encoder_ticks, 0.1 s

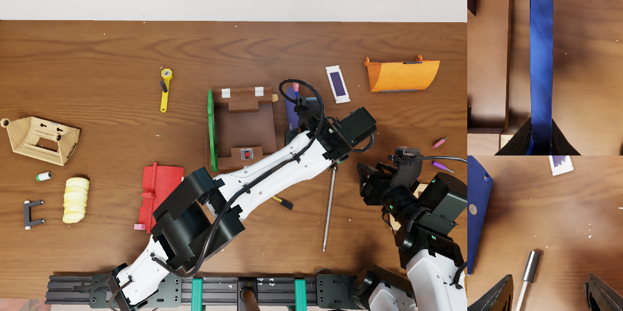R joints -23 53 16 -4 -30 -6, 268 -275 100, 80 20 -57, 6 -96 -26, 48. L joints -57 128 108 -55 -25 -56, 339 -121 95, 49 3 -87, 7 -100 0, 8. Camera 63 34 786, 32 0 -95, 1 -100 0
1786,2653,2226,1999,1701,1979,48,1398,3505,3275,1427,1769,1406,8

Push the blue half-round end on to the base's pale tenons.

1786,2653,2226,1999,1701,1979,48,1403,3486,3243,1449,1768,1418,0
